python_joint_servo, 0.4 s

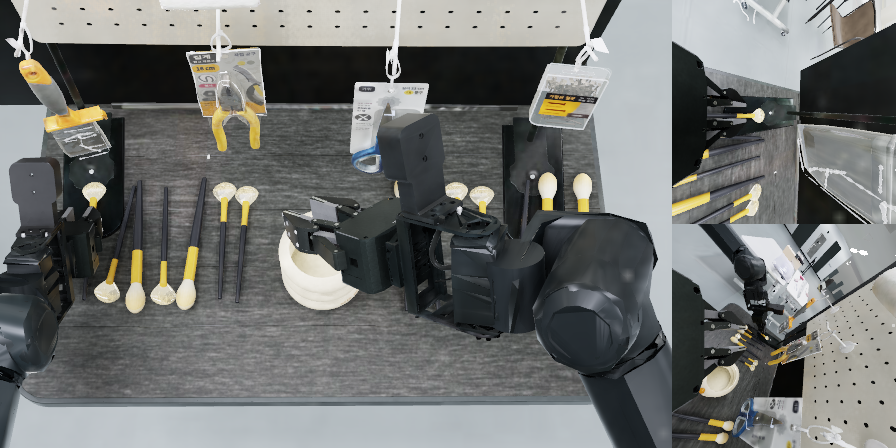R joints -31 -20 26 -108 -78 68 -22, 489 34 305, 44 71 -55, 63 -68 -38, 27. L joints -18 22 -10 -71 30 42 8, 587 339 43, 70 5 -72, 8 -100 0, 20. Camera 132 -9 1143, 39 2 -92, 5 -100 0
right.servo_j([-0.543, -0.355, 0.449, -1.884, -1.359, 1.186, -0.379])
right.gripper.move(0.027)
left.servo_j([-0.316, 0.378, -0.176, -1.241, 0.522, 0.731, 0.148])
left.gripper.move(0.020)

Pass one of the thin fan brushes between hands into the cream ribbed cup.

right.gripper.move(0.026)
left.servo_j([-0.270, 0.386, -0.171, -1.295, 0.529, 0.734, 0.155])
left.gripper.move(0.019)
